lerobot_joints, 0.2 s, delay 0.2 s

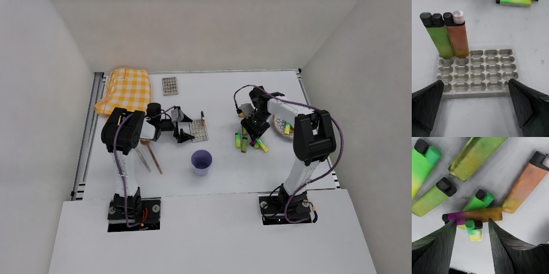R joints 14 106 72 -52 -6 -24, 306 -224 35, 3 13 -99, 63 -78 -8, 40. L joints -12 122 49 44 69 28, 364 75 27, 11 -98 -17, -99 -11 0, 90. Camera -153 38 917, 47 -3 -88, -4 -100 2
{"right_j1.pos": 13.9, "right_j2.pos": 105.9, "right_j3.pos": 72.0, "right_j4.pos": -51.5, "right_j5.pos": -6.1, "right_j6.pos": -24.3, "right_grip.pos": 42, "left_j1.pos": -12.0, "left_j2.pos": 121.7, "left_j3.pos": 48.7, "left_j4.pos": 44.4, "left_j5.pos": 69.4, "left_j6.pos": 27.7, "left_grip.pos": 94}

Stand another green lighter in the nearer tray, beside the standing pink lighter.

{"right_j1.pos": 13.9, "right_j2.pos": 106.0, "right_j3.pos": 72.4, "right_j4.pos": -51.5, "right_j5.pos": -6.1, "right_j6.pos": -24.3, "right_grip.pos": 42, "left_j1.pos": -12.1, "left_j2.pos": 122.3, "left_j3.pos": 48.1, "left_j4.pos": 43.2, "left_j5.pos": 68.5, "left_j6.pos": 28.4, "left_grip.pos": 93}
